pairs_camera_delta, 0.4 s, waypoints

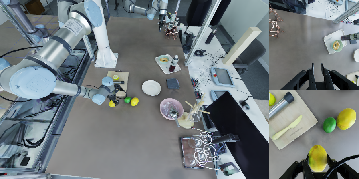R -190 121 1051, -1 58 81, 77 53 -37, 63. L 319 -740 1443, -3 78 62, -6 62 -78, 30. Camera 1001, 1 -57 -82

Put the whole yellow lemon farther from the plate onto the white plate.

R: position x=+146 y=-104 z=-64 rotation rx=+0.3 ry=+0.1 rz=+0.0 grip=-40 | L: position x=+0 y=+0 z=+0 grip=+1
